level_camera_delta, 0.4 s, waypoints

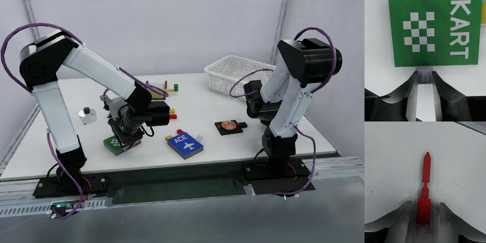R 379 586 853, 77 42 48, 54 -1 -84, 39. L -189 573 701, -43 76 49, 73 -2 68, 22. Camera 607, 0 56 83, 100 0 0

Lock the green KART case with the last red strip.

R498503501500499501499 L500500500500500500490
